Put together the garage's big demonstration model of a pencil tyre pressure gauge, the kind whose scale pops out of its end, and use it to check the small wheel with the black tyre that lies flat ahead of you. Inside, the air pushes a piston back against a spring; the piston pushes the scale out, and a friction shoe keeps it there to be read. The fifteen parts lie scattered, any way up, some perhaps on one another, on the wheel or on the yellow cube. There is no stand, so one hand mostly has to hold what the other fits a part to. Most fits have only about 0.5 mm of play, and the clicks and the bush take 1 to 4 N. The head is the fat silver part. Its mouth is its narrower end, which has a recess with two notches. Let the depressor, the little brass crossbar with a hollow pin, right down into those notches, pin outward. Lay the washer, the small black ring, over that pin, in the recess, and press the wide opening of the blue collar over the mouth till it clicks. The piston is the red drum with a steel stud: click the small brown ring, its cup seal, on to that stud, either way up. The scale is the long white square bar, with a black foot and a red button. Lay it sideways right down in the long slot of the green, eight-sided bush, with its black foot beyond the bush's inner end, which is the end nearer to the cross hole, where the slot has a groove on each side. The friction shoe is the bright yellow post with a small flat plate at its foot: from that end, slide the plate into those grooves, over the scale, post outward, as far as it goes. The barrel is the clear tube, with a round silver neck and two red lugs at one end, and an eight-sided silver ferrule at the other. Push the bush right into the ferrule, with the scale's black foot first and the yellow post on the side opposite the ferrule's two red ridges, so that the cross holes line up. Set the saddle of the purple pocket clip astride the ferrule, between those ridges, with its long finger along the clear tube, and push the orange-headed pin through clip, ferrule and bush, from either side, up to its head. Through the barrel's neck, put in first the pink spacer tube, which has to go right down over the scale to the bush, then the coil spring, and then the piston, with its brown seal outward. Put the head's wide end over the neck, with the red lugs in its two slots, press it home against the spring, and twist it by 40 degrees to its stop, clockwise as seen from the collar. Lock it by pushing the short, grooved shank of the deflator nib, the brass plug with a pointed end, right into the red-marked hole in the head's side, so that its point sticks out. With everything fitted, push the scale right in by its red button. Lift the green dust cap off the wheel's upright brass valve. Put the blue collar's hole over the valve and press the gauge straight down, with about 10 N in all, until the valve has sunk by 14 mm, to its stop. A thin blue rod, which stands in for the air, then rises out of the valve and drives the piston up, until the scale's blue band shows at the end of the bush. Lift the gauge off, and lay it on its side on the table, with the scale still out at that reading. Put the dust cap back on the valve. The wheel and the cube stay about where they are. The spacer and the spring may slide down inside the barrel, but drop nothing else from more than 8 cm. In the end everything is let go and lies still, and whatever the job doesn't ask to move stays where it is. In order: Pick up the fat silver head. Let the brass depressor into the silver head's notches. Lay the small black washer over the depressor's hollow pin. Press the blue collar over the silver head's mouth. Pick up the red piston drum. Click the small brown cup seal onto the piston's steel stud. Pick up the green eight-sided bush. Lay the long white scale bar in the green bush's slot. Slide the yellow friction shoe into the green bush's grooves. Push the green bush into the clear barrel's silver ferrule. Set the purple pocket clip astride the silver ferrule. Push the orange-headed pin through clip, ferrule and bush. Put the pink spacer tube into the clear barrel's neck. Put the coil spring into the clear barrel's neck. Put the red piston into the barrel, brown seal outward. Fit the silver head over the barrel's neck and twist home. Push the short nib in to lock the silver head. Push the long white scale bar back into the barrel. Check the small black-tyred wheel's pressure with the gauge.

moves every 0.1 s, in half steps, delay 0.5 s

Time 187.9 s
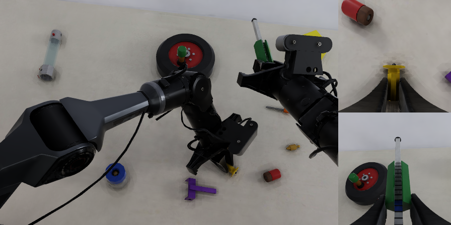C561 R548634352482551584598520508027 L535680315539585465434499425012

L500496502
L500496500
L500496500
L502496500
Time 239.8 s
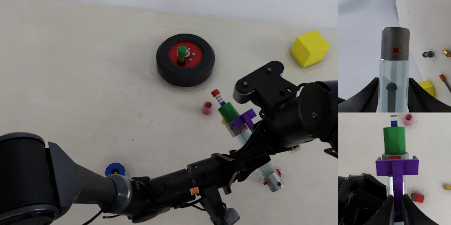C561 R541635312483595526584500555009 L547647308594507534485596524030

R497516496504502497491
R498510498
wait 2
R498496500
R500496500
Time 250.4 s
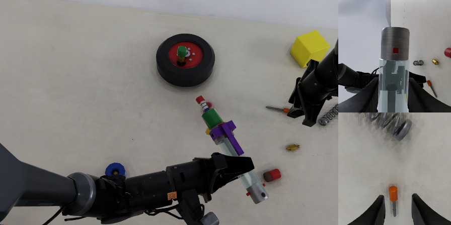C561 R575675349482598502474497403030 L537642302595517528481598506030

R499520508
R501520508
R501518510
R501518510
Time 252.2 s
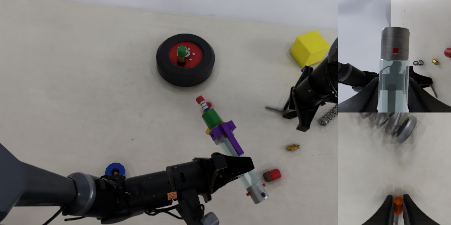C561 R574680350482598502474498403011 L537642302595517528481598506030

R503494506
R503494504
R502494502
R502496502
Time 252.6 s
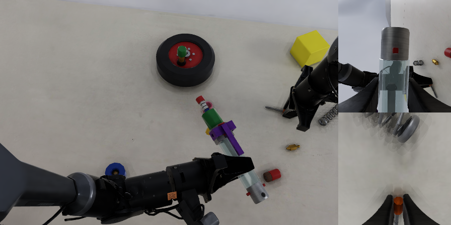C561 R574680350482598503475499403011 L537642302595517528481598506030

hold
hold
hold
hold
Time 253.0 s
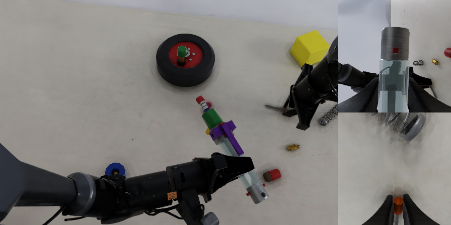C561 R574679351483598505475500403011 L537642302595517528481598506030

R497468494502496502490 L494482499495496491490
R493434491503494506490 L488464500489492481490
R472420478510478515490 L490466500491494483490
R450422461514464524490 L496474501494496487490
R434432451521454531490 L500486500497498492490
R429440446525450535490 L500494500
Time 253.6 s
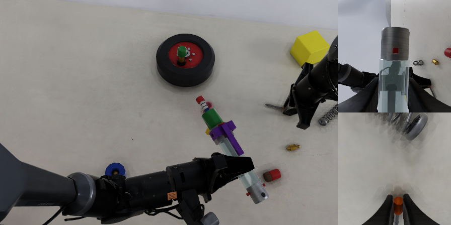C561 R574678352483598506476502403011 L537642302595517528481598506030

R429440446533450533490 L500494500
R432436450539452533490 L500494500
R437434455547456527490 L500496500
R439434459550460525490
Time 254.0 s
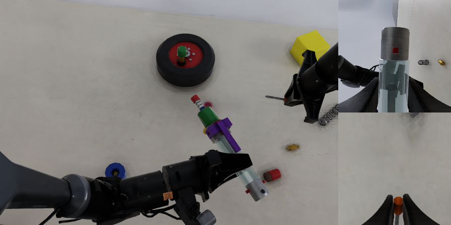C561 R568664349474596512493511401011 L536638302595512529487599502030

R444436462556464520490
R448438463557468518490
R454440464561472513490
R458442466560476511490
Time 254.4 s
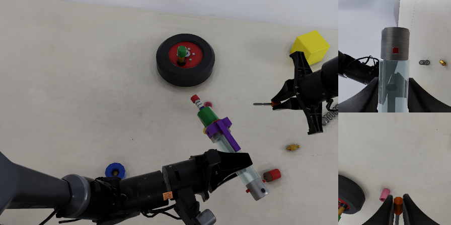C561 R557653340453586520518532407011 L536637302595511530488599501030

R463458469546484507490
R464472475531492505490
R478488485515498506490
R489496494507500505490
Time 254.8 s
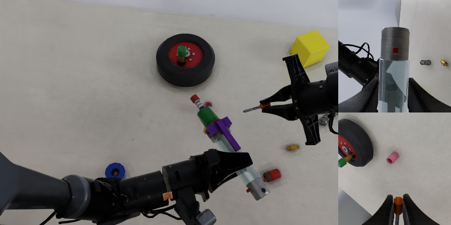C561 R547642333440572534532561427010 L536637302595511530489599501030

R494500499
R496502499
R496502499
R496502499
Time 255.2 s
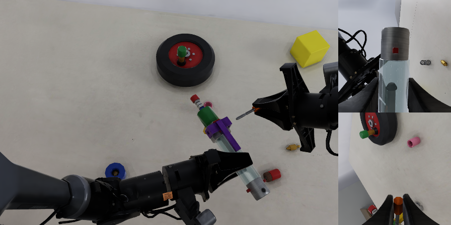C561 R543635329435562544535576445010 L536637302595511530489599501030

R498502500
hold
hold
hold
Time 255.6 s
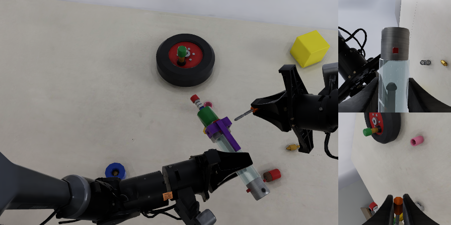C561 R542635329435561545535577446010 L536637302595511530489599501030

hold
R495502497498502498490
R491502493493504497490
R489500492493504497490
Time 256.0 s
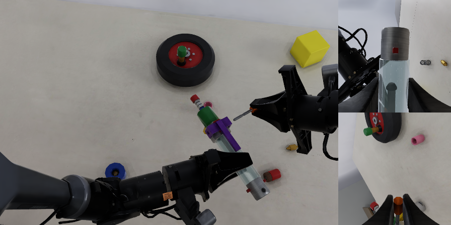C561 R542635329434561545534577446010 L536637302595511530489599501030

R493500493494504499490
R499502494
R501504494
R501502496
R501502496
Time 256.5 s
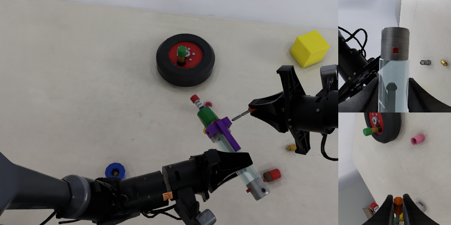C561 R540635329435561545533576444010 L536637302595511530489599501030

hold
hold
hold
hold
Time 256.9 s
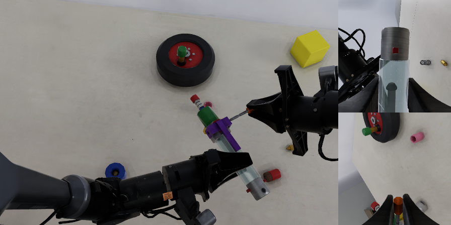C561 R540635328436562545532576443010 L536637302595511530489599501030

hold
hold
R500498498500502498490
R495498497
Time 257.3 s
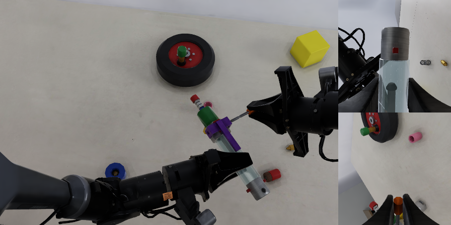C561 R540635328436563545533575442010 L536637302595511530489599501030

R491498495
R491500493
R491502493
R491502493
R491502493
R493502495
